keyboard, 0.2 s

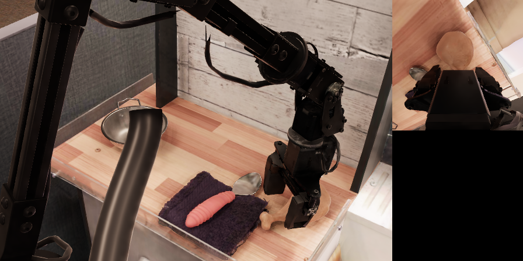R 106 419 418, -12 99 -4, 30 0 -96, 51. Camera 453, 0 60 80, 100 0 0

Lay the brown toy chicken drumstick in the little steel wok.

> f4
